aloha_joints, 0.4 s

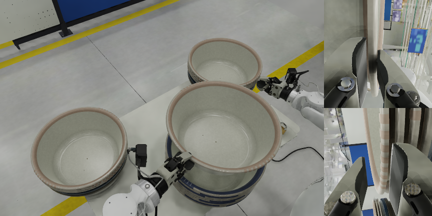R joints -85 -46 85 -89 43 5 6, 575 -400 208, 98 14 -13, -13 -2 -99, 20. L joints 76 -34 -88 -107 -55 21 -64, 389 177 389, 20 -97 -13, 4 -12 99, 8. Camera 145 430 1043, 51 -35 -78, -56 -83 0
[1.331, -0.594, -1.542, -1.868, -0.952, 0.363, -1.120, 0.07, -1.477, -0.801, 1.491, -1.551, 0.754, 0.085, 0.105, 0.16]

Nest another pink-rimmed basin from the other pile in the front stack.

[1.330, -0.595, -1.544, -1.868, -0.954, 0.361, -1.120, 0.00, -1.480, -0.800, 1.488, -1.553, 0.750, 0.088, 0.104, 0.16]
